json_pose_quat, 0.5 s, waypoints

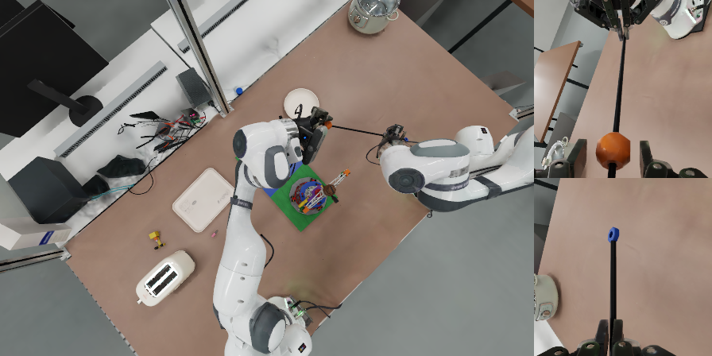R 308 -289 415, 21 -61 -76, -39 66 -64, 6. L 482 -129 477, -26 -81 -52, -33 59 -74, 45. Camera 409 205 1181, 10 -9 -99, -68 -74 0
{"right": {"position": [0.308, -0.289, 0.415], "rotation": [0.033, -0.225, 0.911, -0.345], "gripper": 0.006}, "left": {"position": [0.482, -0.129, 0.477], "rotation": [0.199, 0.090, -0.868, 0.445], "gripper": 0.045}}

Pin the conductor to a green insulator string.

{"right": {"gripper": 0.000}, "left": {"position": [0.501, -0.067, 0.512], "rotation": [0.198, 0.095, -0.869, 0.443], "gripper": 0.048}}
